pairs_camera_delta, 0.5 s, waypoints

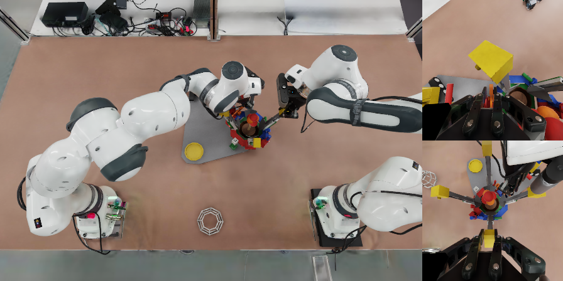R 297 -120 911, -18 34 92, 1 -94 35, 26. L 149 -177 1039, 24 12 96, 70 67 -26, 18. Camera 1058, 0 -34 -94

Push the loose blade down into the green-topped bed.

R: position x=+1 y=-2 z=+1 rotation rx=+0.4 ry=+0.1 rz=+0.2 grip=-26 | L: position x=+0 y=-2 z=-1 rotation rx=+0.1 ry=+0.0 rz=+0.0 grip=-2
